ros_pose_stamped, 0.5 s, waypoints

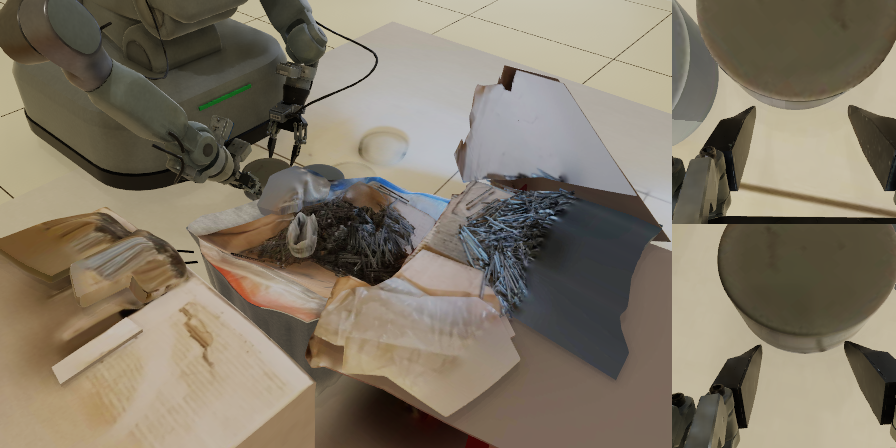R 164 -59 40, -17 59 -79, 96 27 0, 56. L 131 79 42, 12 -48 -87, -97 -26 1, 60. Camera 1104 -808 927, -51 57 -64, 75 67 1
right_pose: {position: {x: 0.1643, y: -0.0592, z: 0.0405}, orientation: {x: -0.573, y: -0.752, z: -0.196, w: 0.259}}
right_gripper: {position: 0.0561}
left_pose: {position: {x: 0.1308, y: 0.0787, z: 0.0416}, orientation: {x: 0.768, y: -0.588, z: 0.200, w: 0.157}}
left_gripper: {position: 0.0602}

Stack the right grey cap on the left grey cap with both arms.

right_pose: {position: {x: 0.1627, y: -0.0454, z: 0.0372}, orientation: {x: -0.573, y: -0.752, z: -0.197, w: 0.258}}
right_gripper: {position: 0.0573}
left_pose: {position: {x: 0.1349, y: 0.0647, z: 0.0370}, orientation: {x: 0.768, y: -0.589, z: 0.198, w: 0.157}}
left_gripper: {position: 0.0598}
